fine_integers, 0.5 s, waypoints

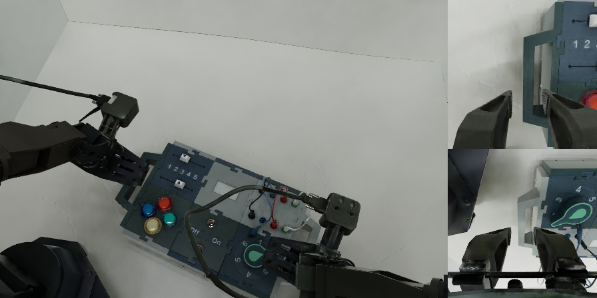R 84 -152 136, 25 -8 -97, 29 96 0, 33. L 221 204 130, 22 -6 -97, -29 -96 0, 31. Camera -22 -22 750, 45 5 -89, 12 -99 0
8375,-15207,13574,4229,28476,-573,3271,22132,20372,13023,30558,-4505,3630,3099

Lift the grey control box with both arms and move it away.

8575,-15553,13124,4367,28412,-654,3200,22137,20167,12826,30547,-4547,3677,3016
